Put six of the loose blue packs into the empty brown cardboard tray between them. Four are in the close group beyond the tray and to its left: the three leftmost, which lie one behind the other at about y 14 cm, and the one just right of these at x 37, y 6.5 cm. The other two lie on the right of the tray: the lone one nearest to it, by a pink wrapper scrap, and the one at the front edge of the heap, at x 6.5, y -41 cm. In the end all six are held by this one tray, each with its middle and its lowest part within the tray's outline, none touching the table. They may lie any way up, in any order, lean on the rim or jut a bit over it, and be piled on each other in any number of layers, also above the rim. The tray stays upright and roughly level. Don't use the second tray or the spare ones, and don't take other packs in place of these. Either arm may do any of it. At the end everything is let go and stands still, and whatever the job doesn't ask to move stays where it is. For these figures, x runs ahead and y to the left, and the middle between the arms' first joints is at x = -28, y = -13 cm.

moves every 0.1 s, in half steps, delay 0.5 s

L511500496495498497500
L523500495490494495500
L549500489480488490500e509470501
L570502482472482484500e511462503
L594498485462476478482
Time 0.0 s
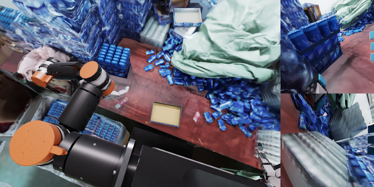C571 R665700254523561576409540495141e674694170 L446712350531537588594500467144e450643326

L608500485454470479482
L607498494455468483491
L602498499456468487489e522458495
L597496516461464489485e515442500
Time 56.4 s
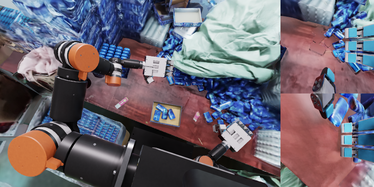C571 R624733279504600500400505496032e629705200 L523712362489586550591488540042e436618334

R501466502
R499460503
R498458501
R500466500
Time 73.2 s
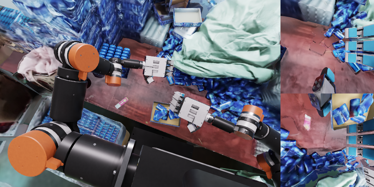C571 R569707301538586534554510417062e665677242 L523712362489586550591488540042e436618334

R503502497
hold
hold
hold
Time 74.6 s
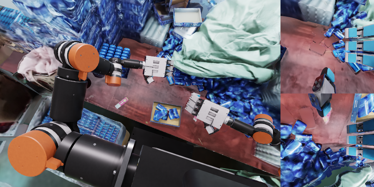C571 R585712300537586536552512416062e681677232 L523712362489586550591488540042e436618334

done
